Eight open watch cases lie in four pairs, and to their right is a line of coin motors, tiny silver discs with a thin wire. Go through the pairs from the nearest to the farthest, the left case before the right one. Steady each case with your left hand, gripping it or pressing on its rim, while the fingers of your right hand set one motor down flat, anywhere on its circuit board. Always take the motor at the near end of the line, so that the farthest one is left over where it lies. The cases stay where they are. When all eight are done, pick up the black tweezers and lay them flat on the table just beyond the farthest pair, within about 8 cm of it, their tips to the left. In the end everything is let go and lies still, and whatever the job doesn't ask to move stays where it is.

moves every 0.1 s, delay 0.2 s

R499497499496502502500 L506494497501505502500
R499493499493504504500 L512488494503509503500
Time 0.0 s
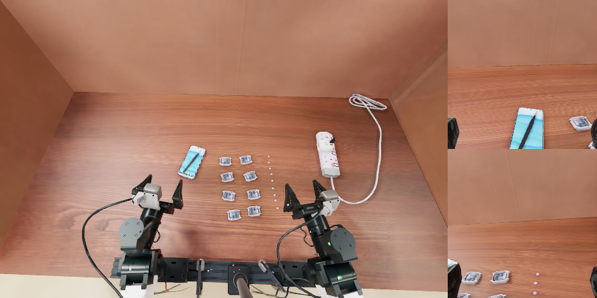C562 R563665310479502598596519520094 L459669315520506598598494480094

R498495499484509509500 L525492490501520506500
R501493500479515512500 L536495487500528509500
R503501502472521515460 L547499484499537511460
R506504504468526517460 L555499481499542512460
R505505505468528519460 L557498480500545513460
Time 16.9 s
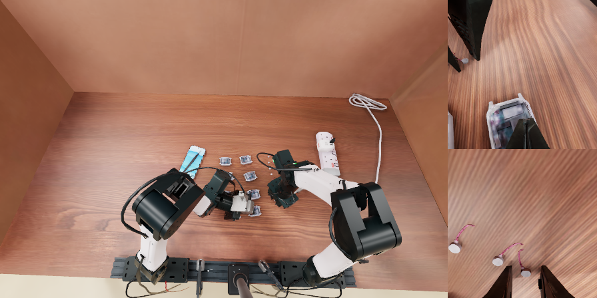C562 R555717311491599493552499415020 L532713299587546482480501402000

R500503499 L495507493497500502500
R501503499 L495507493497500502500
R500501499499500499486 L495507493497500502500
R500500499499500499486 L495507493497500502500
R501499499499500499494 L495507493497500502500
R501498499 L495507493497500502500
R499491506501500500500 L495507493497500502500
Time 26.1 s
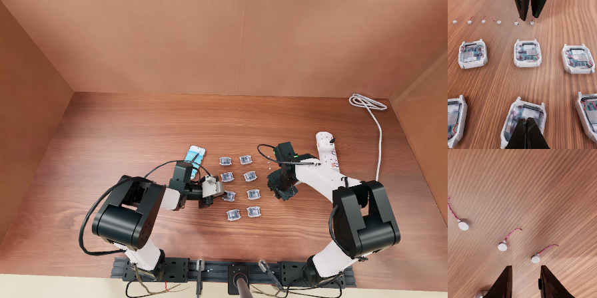C562 R554714318489599498553504415020 L506707315588546511511503401000

R504512495495500498500 L497527486493500501500
R503510496496500498500 L497522485492500501500
R503509496496500499500 L497517484492500502500
R503508497496500499500 L497514485493500501500
R503508497496500499500 L496514485493499501500
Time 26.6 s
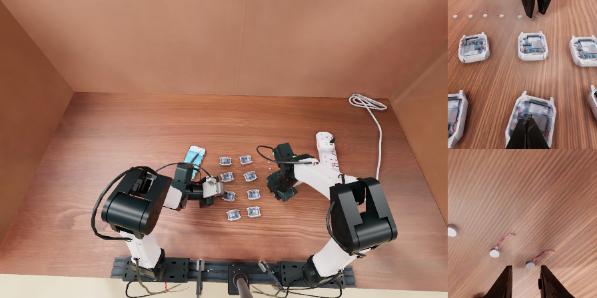C562 R554716317490599495553501415020 L506712316588546512511504401000

R503508497497500499500 L496514485493499501500
R503507497497500499500 L496514485493500502500
R502506498 L497512489495500501500
R501504499 L498508493497500501500
L498508492496500501500
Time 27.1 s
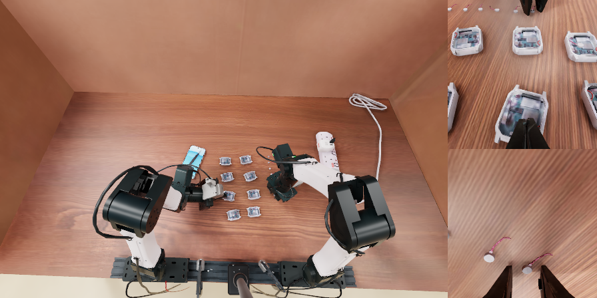C562 R554717316490599493553499415020 L506713315588546511512501401000

L498507493496500502500
L498507493497500501500
R501500500499500499486 L498506494
R501499500499500499486 L498506494497500501500
R501498501500500500494 L498507493496500502500
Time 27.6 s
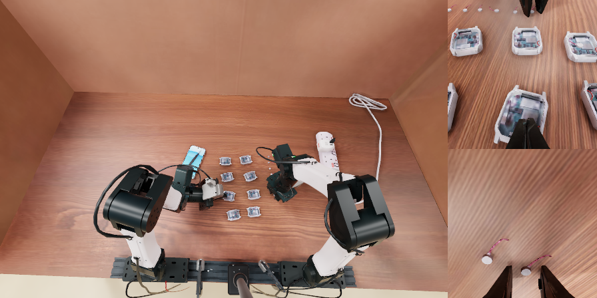C562 R554717316490599493553499415016 L506713315588546511512501401000

R501497501 L498506494497499502500
R499490507502500500500 L498506495497499501500
R497484513505500501500 L498506495497499502500
R488477514506500502507 L498507494497499502500
R479472513506500503500 L498506495497499502500
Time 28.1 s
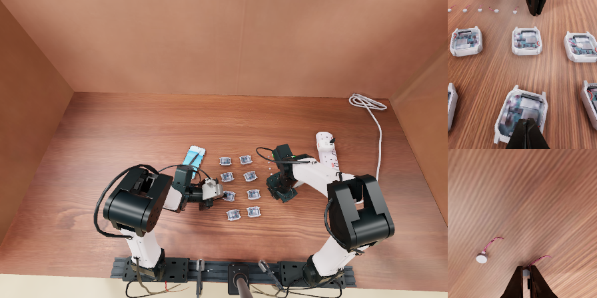C562 R554717315490599491553497415005 L506713315588546511511501401000

R461471508504500504500 L498507494497499502500
R444473506503501506500 L498507494497499502500
R427475504503502508500 L497507494497499502500
R418478501501504509500 L497507494497499502500
R420485498499505509500 L498507494497499502500
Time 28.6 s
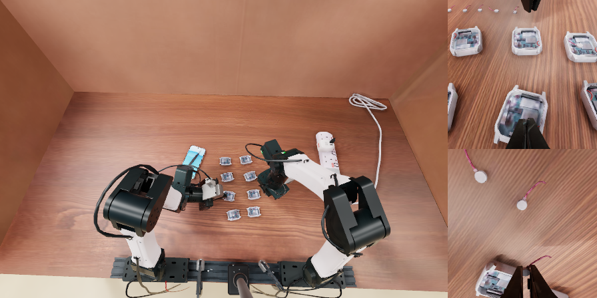C562 R540709317488599493556501417005 L506713315588546511511501401000

R426489496498506508500 L498507494497499502500
R442493497498506507500 L497507494496499502500
R452494499498506506500 L497507494496499502500
R474503498498505503500 L498506495497499502500
R488510496497504501500 L498506495497499502500
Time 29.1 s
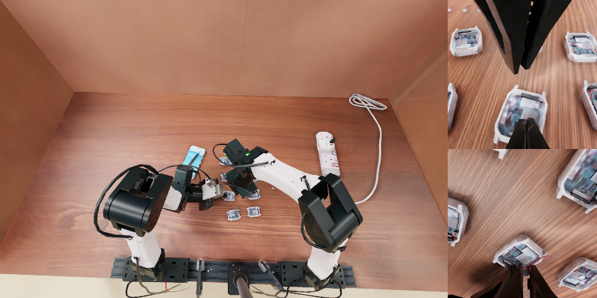C562 R513707316481598493556504417005 L506713315588545511511501401000

R495511497498503501500 L498506495497499502500
R497512497 L498506495497499502500
R498509496 L498506495497499502500
R500506495 L498506495497499502500
R499504495 L498506495497499502500
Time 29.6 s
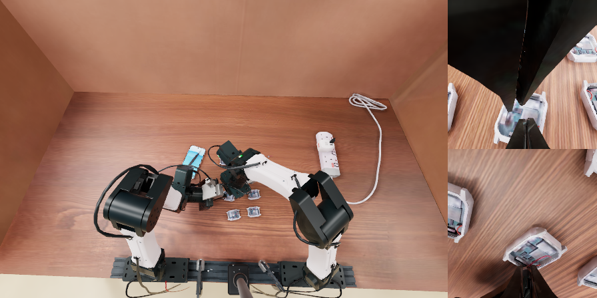C562 R510710316480598493554504416005 L506713315588545511511501401000

R499503496 L498506495497499502500
R499503496 L498506495497499502500
R498503496 L498506495497499502500
R499502496 L498506495497499502500
R499501497 L498506495497499502500
R499501498 L498506495497499502500
L498506495497499502500
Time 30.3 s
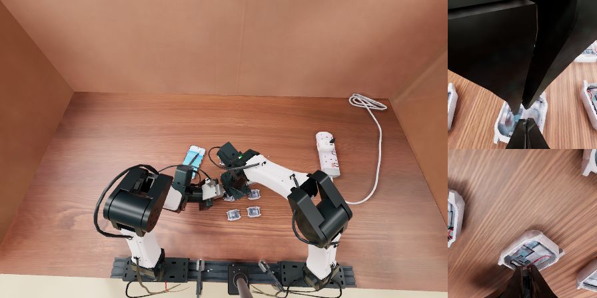C562 R510711315480598491553503415005 L506713315588545511511501401000

L498506495497499502500
L498506495497499502500
L498506495497499502500
R501505500499500499500 L498506495497499502500
R502509500498500498500 L498506495497499502500
R503512499497500497500 L498506495497499502500
R502511499498500497500 L498506495497499502500
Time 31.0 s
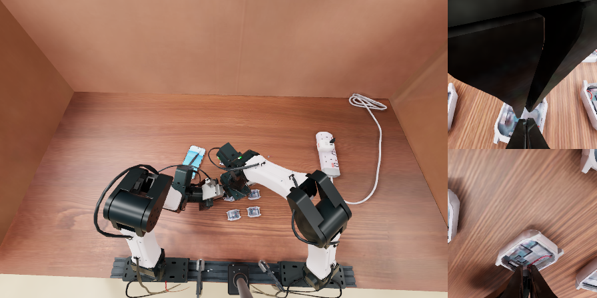C562 R510713315481598490553501415005 L506713315588545511511501401000

R501506500 L498506495497499502500
R501503501499500499500 L498506495497499502500
R500501502 L498506495497499502500
R500501502 L498506495497499502500
R500501502 L498506495497499502500
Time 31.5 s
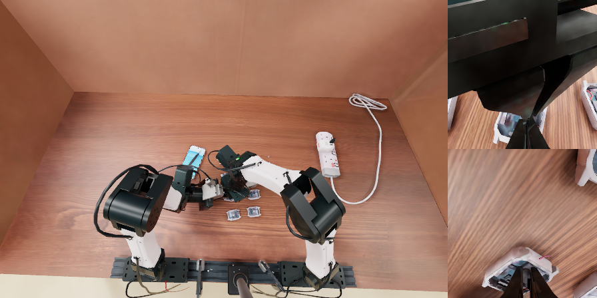C562 R511716314483598487553498415005 L506713315588545511511501401000

R500501502 L498506495497499502500
R500501502 L498506495497499502500
R499501502 L498506496497499502500
R500501502 L498506495497499502500
R500501502 L498506496497499502500
R499497503501500501514 L498506496497499502500
R498492504502500502506 L498506495497499502500
R496485507505500503500 L498506495497499502500
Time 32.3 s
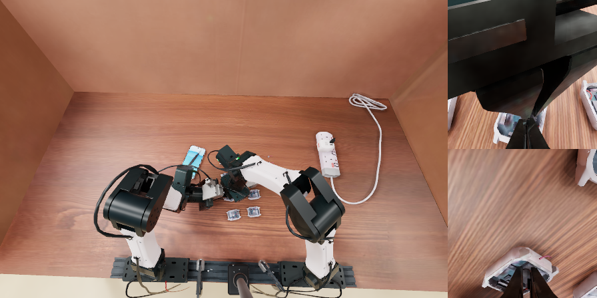C562 R511716314483598487553497415008 L506713314588545511511501401000

R496477508506500504500 L498506496497499502500
R496468512508501506500 L498506496497499502500
R497458516511502508500 L498506496498499502500
R506459517510502507500 L499495500502499501500
R517466515508501504500 L500484505506499500500
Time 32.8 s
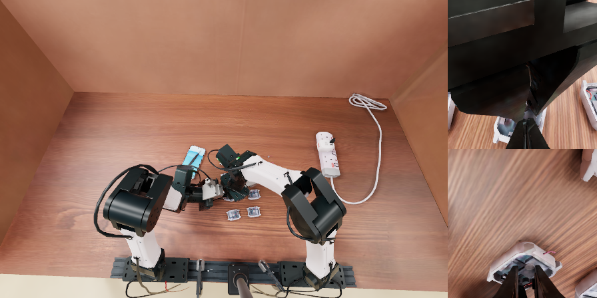C562 R510714315481598489553500415012 L506713314588545511511501401000

R539478516506501499509 L501474509510499499500
R555485515505499497509 L502464515515499497500
R568490516506498495505 L517460520513503497500
R575492519507496494500 L531461520510506498500
R574495518507495493500 L553470518504510499500
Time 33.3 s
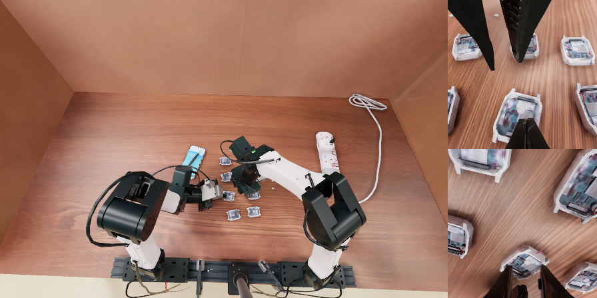C562 R521707319479597493549505413020 L506710313588546512512503401000

R570496516507494492500 L567474519501512499500
R563500513506492491500 L561482517499510499500
R558503512506491490500 L548489516499507499500
R539504508505492492500 L529491517502503498500
R522507503504493494500 L518491518505500497500
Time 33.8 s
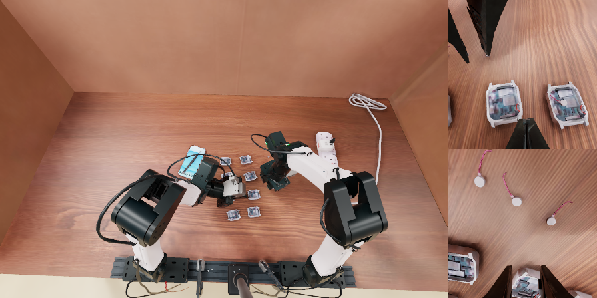C562 R548710324487599495549502413020 L525707312588548494495498400000

R504508500503496498500 L509496512504499498500
R495509496501499501500 L505500507503500498500
R496506496 L504498506503500498500
R497502497 L505494507504500498500
L505490507505500497500
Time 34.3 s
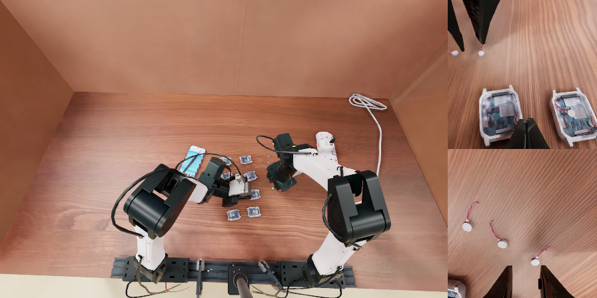C562 R554713325490599497552503415020 L529711312587549492494494400000

L505490508505500497500
L505490507505500498500
L505490507504500498500
L505490507504500498500
L504490507504500498500
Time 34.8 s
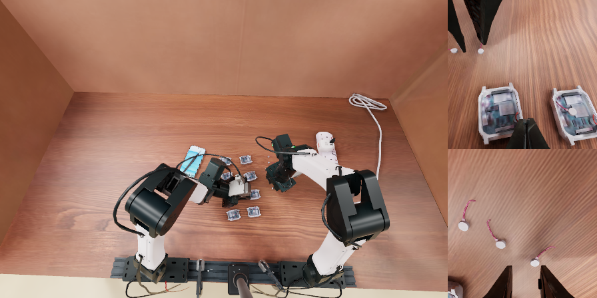C562 R553714325490599497552503415020 L529711312587549492494494400000

R500498500 L504491506503500498500
R500497501 L504491506503500498500
R500497501 L504492505503500498500
R500497502 L503492505
R500497502 L502493504
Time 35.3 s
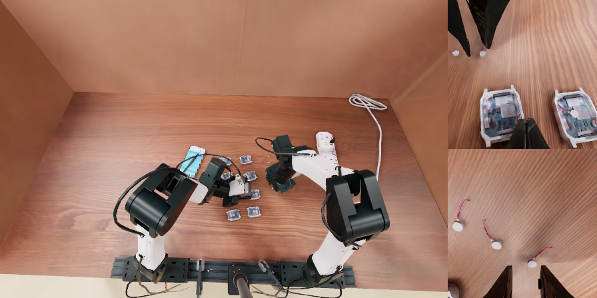C562 R553715324490599496552502415020 L529711313587549493494496400000

R500497502 L502494504
R500497502 L501496502
R500497501
hold
hold
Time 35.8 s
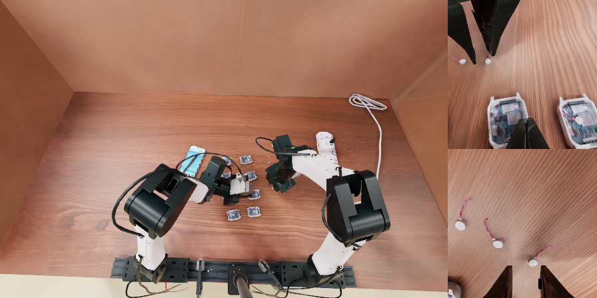C562 R553714325490599497552503415020 L530709314588548494494498400000

hold
hold
R500504498498499500500 L501505499
R500508497497499499500 L502510498
R501512495496499499500 L501515496
R501515494494499498500 L499523494496501502500
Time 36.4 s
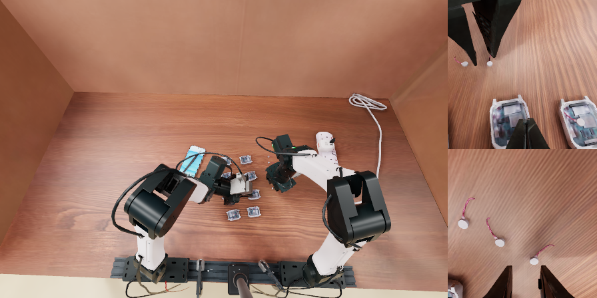C562 R553714325490599498552503415020 L531708315589546495494501400000

R501516493494499498500 L497529492494501504500
R501516493494500498500 L498529492495501504500
R501511495496500499500 L499521494497500502500
R501510496496500499500 L499518495497500502500
R501510496496500499500 L497517494496500503500
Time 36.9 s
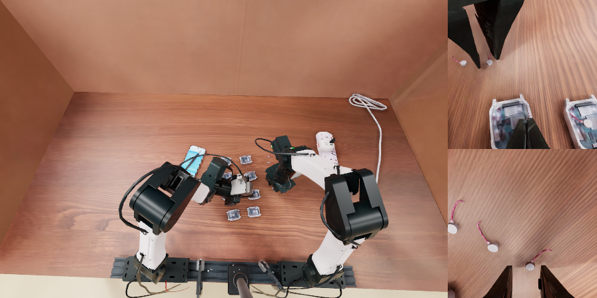C562 R553716324490599495552501415020 L532711315589546495493501400000

R501510496496500499500 L496518493495500503500
R501510496496500499500 L496517493495500503500
R501507497 L496517493495500503500
R500503499 L497514494496500503500
R500503499 L498509496498500502500
